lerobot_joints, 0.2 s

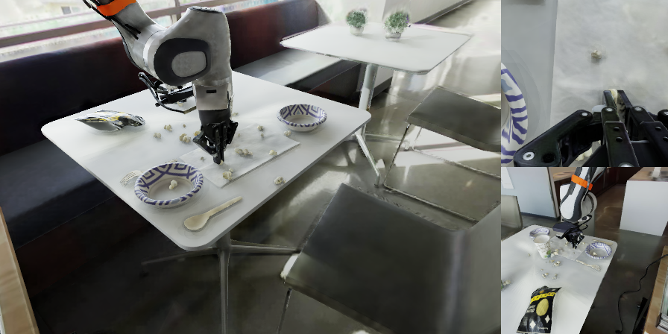R joints 14 35 -8 -118 10 152 78, 580 57 18, 0 0 -100, 99 17 0, 9. Camera 218 -531 473, 51 64 -58, 78 -63 -2
{"j1.pos": 13.8, "j2.pos": 34.7, "j3.pos": -7.6, "j4.pos": -118.3, "j5.pos": 10.4, "j6.pos": 152.4, "j7.pos": 78.2, "grip.pos": 10}

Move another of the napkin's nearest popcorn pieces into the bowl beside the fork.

{"j1.pos": 14.3, "j2.pos": 30.8, "j3.pos": -8.3, "j4.pos": -119.2, "j5.pos": 9.6, "j6.pos": 149.5, "j7.pos": 78.9, "grip.pos": 8}
